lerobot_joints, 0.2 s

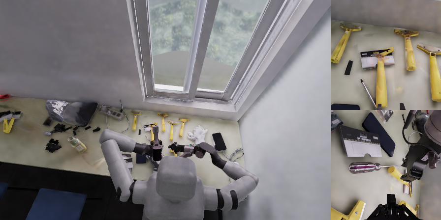R joints 36 46 -68 -106 -17 -8 25, 362 38 95, 23 84 -49, 55 30 78, 0. L joints -94 33 130 -122 -129 -32 72, 405 147 84, 64 13 -76, 20 -98 0, 36. Camera -99 48 1328, 54 3 -84, 8 -100 1
{"right_j1.pos": 35.7, "right_j2.pos": 46.3, "right_j3.pos": -68.3, "right_j4.pos": -106.1, "right_j5.pos": -17.4, "right_j6.pos": -7.8, "right_j7.pos": 24.7, "right_grip.pos": 0, "left_j1.pos": -93.5, "left_j2.pos": 33.3, "left_j3.pos": 129.6, "left_j4.pos": -122.2, "left_j5.pos": -129.3, "left_j6.pos": -31.6, "left_j7.pos": 72.2, "left_grip.pos": 51}

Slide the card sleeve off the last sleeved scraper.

{"right_j1.pos": 38.3, "right_j2.pos": 44.7, "right_j3.pos": -66.8, "right_j4.pos": -100.7, "right_j5.pos": -12.0, "right_j6.pos": -10.5, "right_j7.pos": 28.3, "right_grip.pos": 0, "left_j1.pos": -93.4, "left_j2.pos": 33.7, "left_j3.pos": 130.4, "left_j4.pos": -123.1, "left_j5.pos": -128.1, "left_j6.pos": -33.0, "left_j7.pos": 72.8, "left_grip.pos": 50}
